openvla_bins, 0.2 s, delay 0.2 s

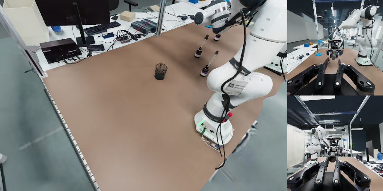R 644 -613 1110, -73 34 -59, -65 -61 45, 27. L 589 -587 1065, 73 -34 59, 65 61 -46, 41. Camera 755, 8 -64 -76

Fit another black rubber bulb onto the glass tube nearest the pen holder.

128 128 128 128 128 128 0 128 128 128 128 128 128 118
